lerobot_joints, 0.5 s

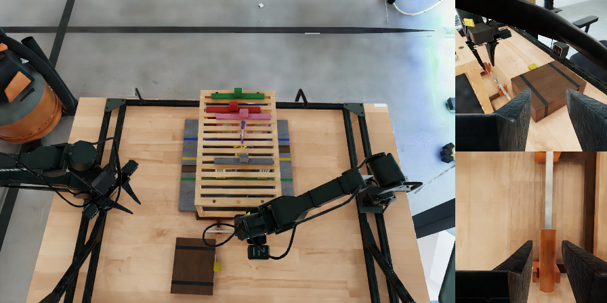R joints 20 113 74 -33 5 17, -120 -50 49, -1 34 -94, 100 3 0, 24. L joints 1 14 24 -35 31 14, -91 270 218, -52 -77 -36, -83 56 0, 28. Camera -297 12 1047, 41 1 -91, 2 -100 0
{"right_j1.pos": 19.7, "right_j2.pos": 113.0, "right_j3.pos": 73.8, "right_j4.pos": -32.7, "right_j5.pos": 5.1, "right_j6.pos": 16.9, "right_grip.pos": 30, "left_j1.pos": 1.0, "left_j2.pos": 14.3, "left_j3.pos": 24.0, "left_j4.pos": -34.9, "left_j5.pos": 31.2, "left_j6.pos": 13.7, "left_grip.pos": 35}

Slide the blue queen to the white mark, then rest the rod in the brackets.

{"right_j1.pos": 21.8, "right_j2.pos": 110.5, "right_j3.pos": 68.7, "right_j4.pos": -22.3, "right_j5.pos": 6.5, "right_j6.pos": 14.7, "right_grip.pos": 31, "left_j1.pos": 1.0, "left_j2.pos": 14.3, "left_j3.pos": 24.0, "left_j4.pos": -34.9, "left_j5.pos": 31.2, "left_j6.pos": 13.7, "left_grip.pos": 35}
